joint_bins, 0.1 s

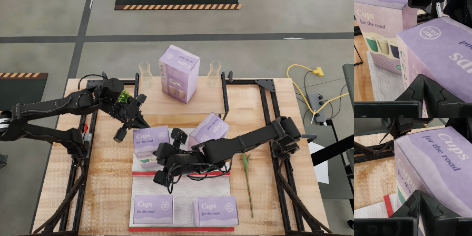R joints 21 117 111 -37 34 22, -90 88 259, 33 76 -56, 93 -35 8, 0. L joints 19 64 51 -24 37 22, 7 122 258, -35 -81 -46, -92 39 1, 0. Camera -303 11 1023, 42 1 -91, 0 -100 -1

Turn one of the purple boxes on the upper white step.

129 130 130 128 131 131 0 128 130 129 128 130 129 0
